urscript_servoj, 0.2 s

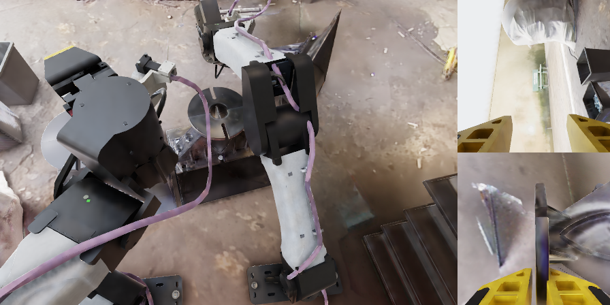R joints 14 144 121 -36 43 31, 593 -133 85, 54 -57 -62, -56 -79 24, 8. L joints -30 56 38 17 -68 90, 302 170 328, 79 61 -1, -1 1 -100, 42. Camera 58 -3 572, 42 -9 -90, -10 -99 5
servoj([0.2492, 2.5064, 2.1196, -0.6344, 0.7546, 0.5324]) # right
rq_move(233) # right
servoj([-0.5280, 0.9788, 0.6571, 0.3043, -1.1838, 1.5659]) # left
rq_move(143) # left

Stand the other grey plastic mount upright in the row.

servoj([0.2431, 2.4531, 2.1582, -0.6996, 0.7207, 0.5539]) # right
rq_move(255) # right
rq_move(142) # left
